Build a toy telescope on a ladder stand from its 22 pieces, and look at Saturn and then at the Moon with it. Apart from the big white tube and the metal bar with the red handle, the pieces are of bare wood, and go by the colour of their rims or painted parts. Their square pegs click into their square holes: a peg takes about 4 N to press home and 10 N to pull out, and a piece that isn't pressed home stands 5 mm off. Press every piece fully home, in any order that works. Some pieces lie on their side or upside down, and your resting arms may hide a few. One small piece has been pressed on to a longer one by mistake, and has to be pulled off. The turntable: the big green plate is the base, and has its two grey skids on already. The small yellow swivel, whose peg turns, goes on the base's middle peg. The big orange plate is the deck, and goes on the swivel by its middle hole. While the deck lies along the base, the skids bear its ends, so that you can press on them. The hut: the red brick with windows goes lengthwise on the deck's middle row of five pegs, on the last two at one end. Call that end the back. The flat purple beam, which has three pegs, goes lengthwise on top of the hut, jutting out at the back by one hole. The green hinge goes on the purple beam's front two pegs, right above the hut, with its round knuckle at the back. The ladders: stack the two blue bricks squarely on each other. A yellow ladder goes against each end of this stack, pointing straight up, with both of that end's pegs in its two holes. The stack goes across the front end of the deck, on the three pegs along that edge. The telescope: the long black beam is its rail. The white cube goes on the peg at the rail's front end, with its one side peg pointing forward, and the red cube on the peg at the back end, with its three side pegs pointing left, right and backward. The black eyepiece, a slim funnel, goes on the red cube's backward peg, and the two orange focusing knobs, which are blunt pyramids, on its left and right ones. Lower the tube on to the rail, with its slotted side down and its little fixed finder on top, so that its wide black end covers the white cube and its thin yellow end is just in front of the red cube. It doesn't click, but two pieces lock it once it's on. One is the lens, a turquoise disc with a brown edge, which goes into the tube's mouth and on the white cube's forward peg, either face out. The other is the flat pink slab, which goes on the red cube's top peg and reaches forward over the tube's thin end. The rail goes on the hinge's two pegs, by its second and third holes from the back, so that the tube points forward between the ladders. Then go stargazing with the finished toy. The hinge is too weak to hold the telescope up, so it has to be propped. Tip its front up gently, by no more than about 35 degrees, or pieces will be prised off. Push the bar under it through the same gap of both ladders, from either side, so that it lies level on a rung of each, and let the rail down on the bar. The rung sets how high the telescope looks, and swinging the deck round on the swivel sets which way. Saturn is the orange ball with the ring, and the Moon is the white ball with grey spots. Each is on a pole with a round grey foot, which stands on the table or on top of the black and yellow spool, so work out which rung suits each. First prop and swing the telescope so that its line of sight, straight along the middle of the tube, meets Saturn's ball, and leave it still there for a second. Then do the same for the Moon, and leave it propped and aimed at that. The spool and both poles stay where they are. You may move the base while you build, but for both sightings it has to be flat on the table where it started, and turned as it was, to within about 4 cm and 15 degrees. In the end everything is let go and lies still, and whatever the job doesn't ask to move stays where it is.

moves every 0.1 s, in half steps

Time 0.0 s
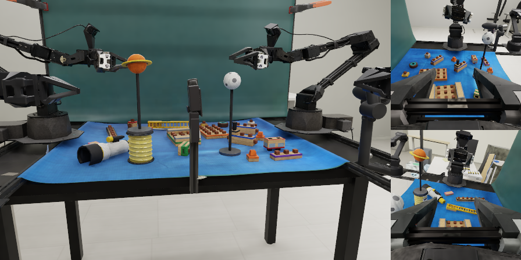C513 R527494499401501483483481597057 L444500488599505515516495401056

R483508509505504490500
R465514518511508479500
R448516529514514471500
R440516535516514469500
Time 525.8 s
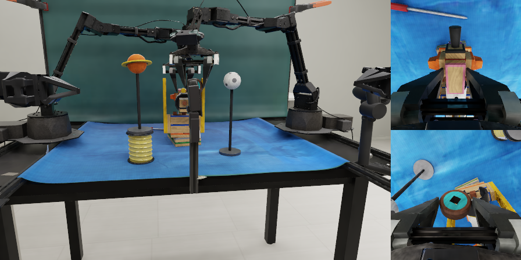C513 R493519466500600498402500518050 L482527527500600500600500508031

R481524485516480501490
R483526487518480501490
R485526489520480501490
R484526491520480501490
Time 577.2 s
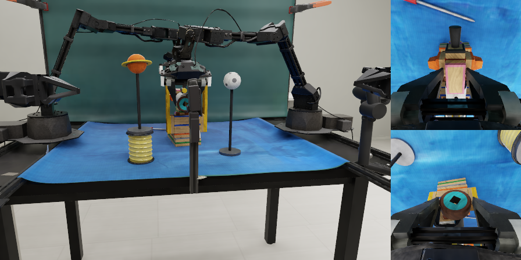C513 R487532463497596526400499490050 L478527526500600501596500527031

L472498490500468500490
L473502488500468500490
L473500488500468500490
L473500486498468500490
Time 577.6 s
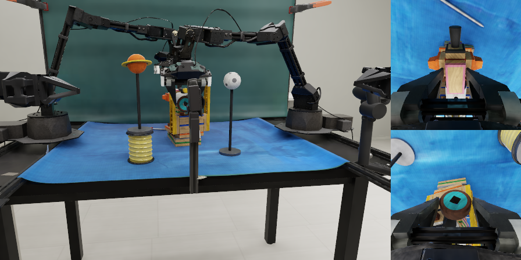C513 R487532463497596526400499490050 L473527524499600501589500546031

L475502487498470500490
L475500485500470498490
L475500483500468498490
L477498483500468498490
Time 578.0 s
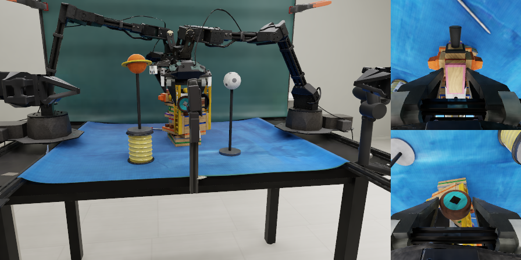C513 R487532463497596526400499490050 L469527522500600500578500563031

L479500479500470500490
L483500481500472500490
L485498481500476500490
L487500483500480498490
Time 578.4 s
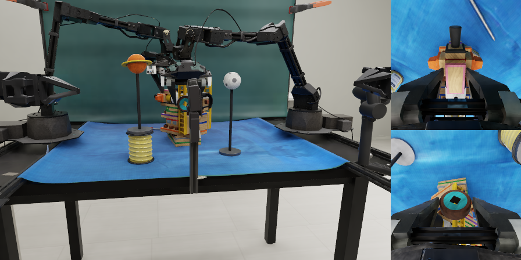C513 R487532463497596526400499490050 L466527519500600500566500576031

L489500483500482498490
L491500483500482500490
L491500483500482500490
L493500488500488500490
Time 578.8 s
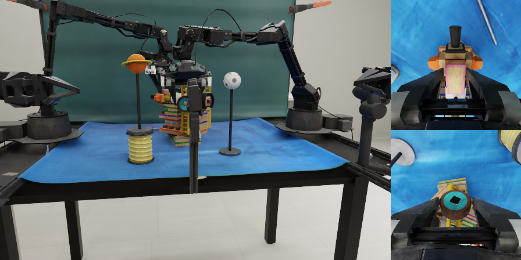C513 R487532463497596526400499490050 L464527517500600500556500583031

L496500492
L498500496
L498500496
L498500496
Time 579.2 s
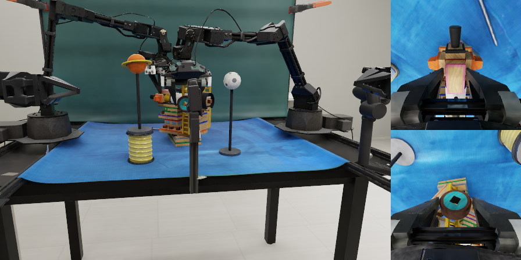C513 R487532463497596526400499490050 L464527517500600500555500583031

hold
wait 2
R510478503496506502490
R522458507494514502490
R537428512488524501490
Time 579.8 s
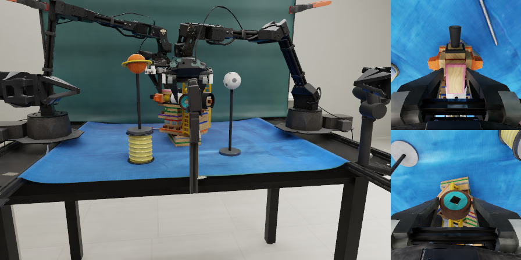C513 R489529463498597524400499496050 L464527516500600500555500583031

R547410519486530503490
R553404525484536503490
R557404525482538503490
R561412525482540501490
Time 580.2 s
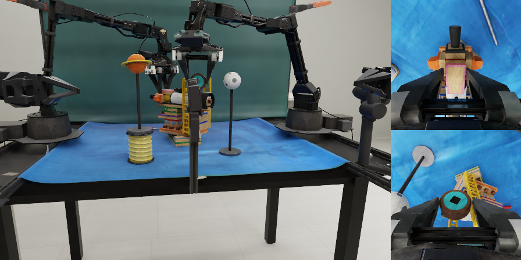C513 R498513466500599515402497519050 L464527516500600500555500583031

R559418525482540501490
R557430525484540499490
R557436523484540499490
R555446523484540497490
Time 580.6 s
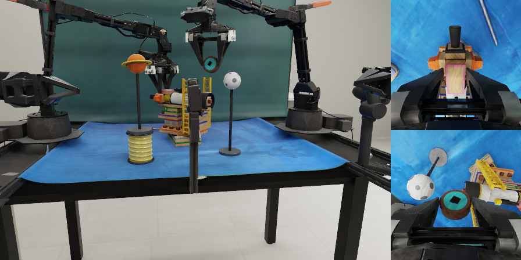C513 R508500470502600505410500544050 L464527516500600500555500583031

R551448521486540497490
R547456521486542497490
R547462519486542497490
R543466518486542497490
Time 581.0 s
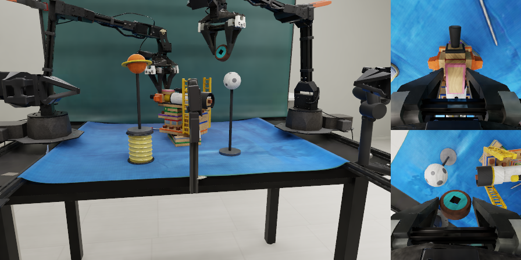C513 R516491474502600495425505566050 L464527516500600500555500583031

R541470516486540495490
R539474516486540493490
R537476516486540493490
R535480514486540493490
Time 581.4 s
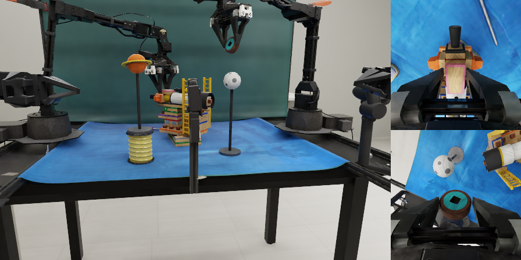C513 R523485477502599486445513583050 L464527516500600500555500583031

R533482512486540493490
R532486510486540491490
R528490508487540489490
R526490507487540489490
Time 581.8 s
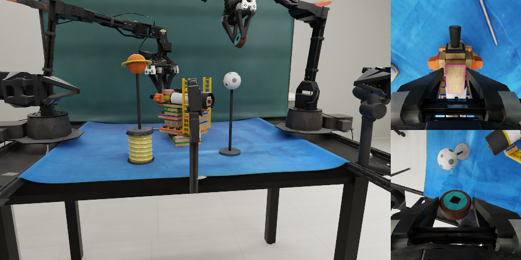C513 R530481479501598478470521593050 L464527516500600500555500583031

R524492505487540489490
R520494505487540489490
R520496503487540489490
R516498503487540487490
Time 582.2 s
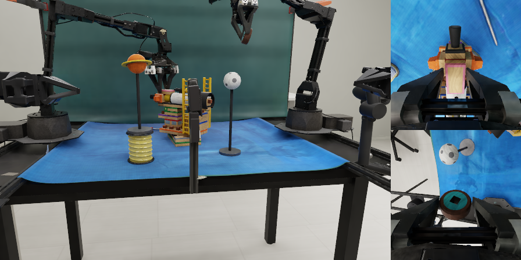C513 R534478480499595470496530595050 L464527516500600500555500583031

R516500503487540487490
R514502503487540487490
R512502503487540487490
R508502502487538485490
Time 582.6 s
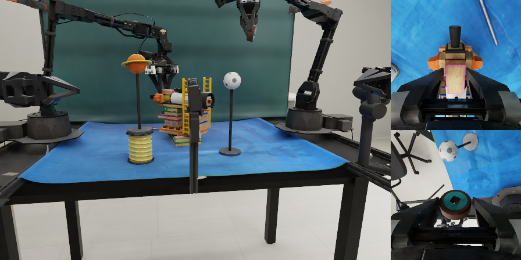C513 R538476481496593463523537590050 L464527516500600500555500583031

R508502500487538485490
R506504500485538483490
R504506498485538483490
R502506500485540483490
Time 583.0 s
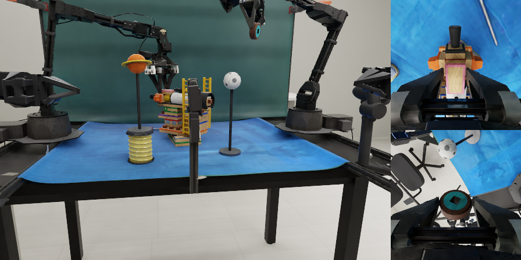C513 R541475481493590456547542578050 L464527516500600500555500583031

R502506500485538483490
R500506500485538481490
R498508500485538481490
R498510498485536481490
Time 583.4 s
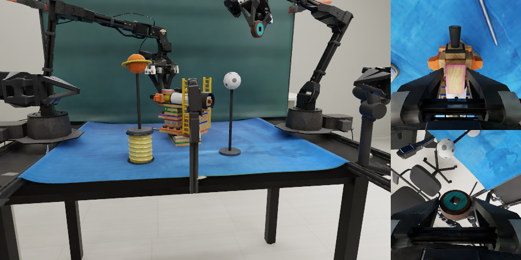C513 R543474482489586450568543559050 L464527516500600500555500583031

R498508498483536481490
R496508498483536481490
R494508498483536479490
R492510498489522485490
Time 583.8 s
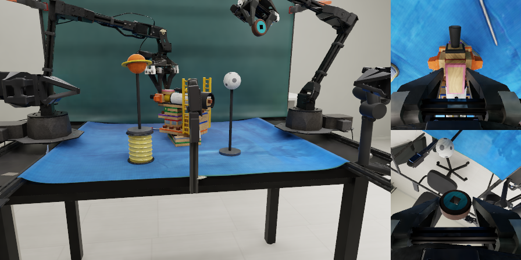C513 R545473482485582445583541538050 L464527516500600500555500583031

R488512497494510492490
R488514497496502494490
R488512497498500494490
R488514499498500494490
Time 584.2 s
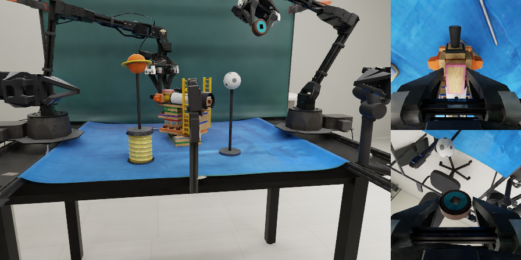C513 R545473481484582444584541535050 L464527516500600500555500583031

R488514499
R488512499
R492508500
R496502500
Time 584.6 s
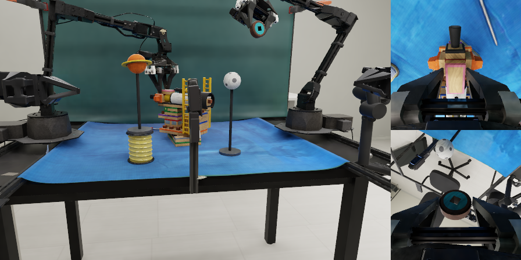C513 R543474481486582444585539535050 L464527516500600500555500583031

hold
hold
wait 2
R502498500494514494490
R504498498487526487490
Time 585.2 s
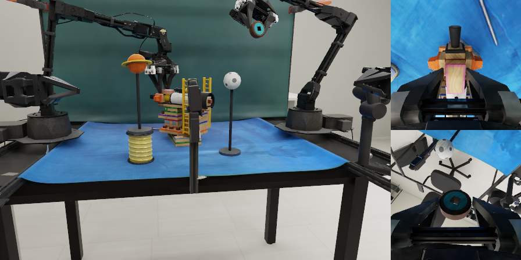C513 R543474481485581443588537530050 L464527516500600500555500583031

R506498498483534483490
R504496498483536483490
R504494496481536483490
R504496494479536483490
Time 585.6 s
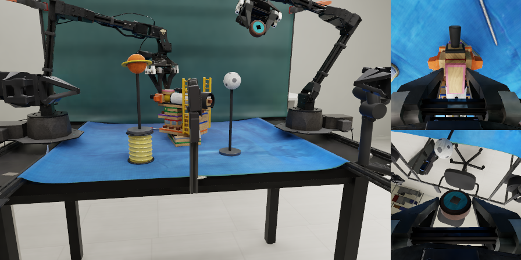C513 R544474481481576438595529506050 L464527516500600500555500583031

R504498496479536483490
R502498494479534483490
R500496494477532481490
R500498494477532479490
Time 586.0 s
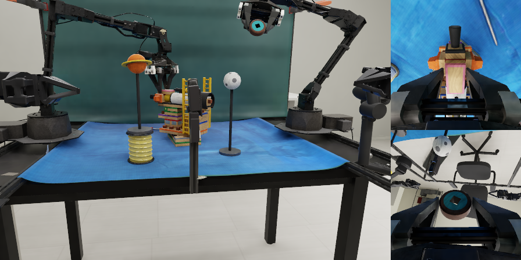C513 R544474480475570433597517482050 L464527516500600500555500583031

R498498494475532479490
R498498494475532481490
R496498494475532481490
R494498494473530478490
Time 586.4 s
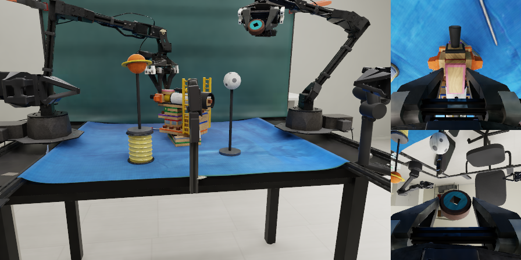C513 R543473479469562428592501462050 L464527516500600500555500583031

R492500492473528478490
R492502494471528476490
R490502493471528478490
R488500493471528478490
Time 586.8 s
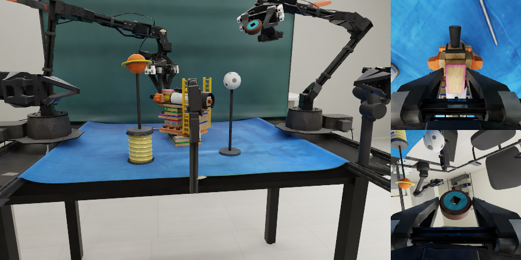C513 R541473478464554424583482448050 L464527516500600500555500583031

R486502493469526476490
R484502493467526476490
R482504493467526476490
R480504493467524478490
